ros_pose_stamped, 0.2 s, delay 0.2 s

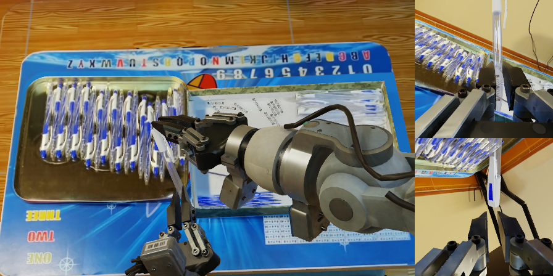R 555 37 174, 52 76 -40, -71 64 29, 12. L 492 14 97, 100 5 -7, 7 -91 40, 9. Camera 88 -18 916, 51 0 -86, -1 -100 0
right_pose: {position: {x: 0.5550, y: 0.0374, z: 0.1742}, orientation: {x: -0.267, y: 0.792, z: 0.330, w: 0.438}}
right_gripper: {position: 0.0118}
left_pose: {position: {x: 0.4917, y: 0.0143, z: 0.0975}, orientation: {x: 0.712, y: 0.168, z: 0.671, w: 0.126}}
left_gripper: {position: 0.0092}

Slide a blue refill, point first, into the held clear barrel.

right_pose: {position: {x: 0.5783, y: 0.0265, z: 0.1643}, orientation: {x: -0.355, y: 0.815, z: 0.279, w: 0.363}}
right_gripper: {position: 0.0116}
left_pose: {position: {x: 0.4917, y: 0.0141, z: 0.0976}, orientation: {x: 0.712, y: 0.167, z: 0.671, w: 0.126}}
left_gripper: {position: 0.0000}
